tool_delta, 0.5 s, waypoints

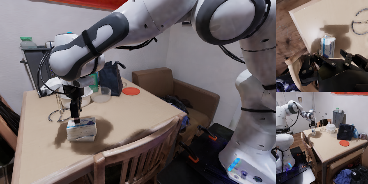R -250 364 486, -1 100 -2, -30 2 95, 88. Camera 481, 2 42 91, 100 -6 0

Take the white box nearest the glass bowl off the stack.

R490499486499498500500
